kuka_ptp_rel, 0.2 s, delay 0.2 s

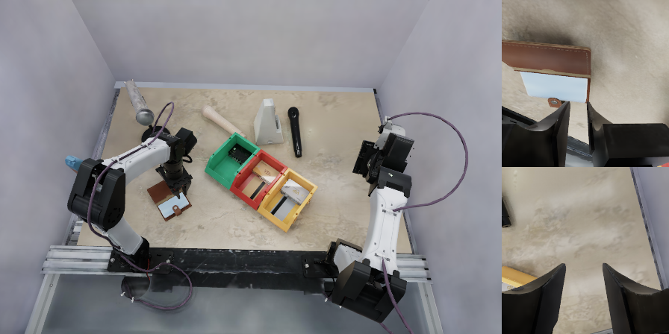R joints -23 56 52 -39 -5 -4, 268 -394 187, 71 -19 -68, -26 -97 0, 49. L joints -23 96 63 -62 -9 -62, 224 206 47, -2 17 -98, 61 -78 -15, 19. Camera -164 -41 950, 48 1 -88, 2 -100 1

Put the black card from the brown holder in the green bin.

R: GRIP(47.9)
L: PTP_REL {A1 -0.04, A2 -0.12, A3 -0.05, A4 -0.08, A5 0.06, A6 -0.09}
L: GRIP(18.4)
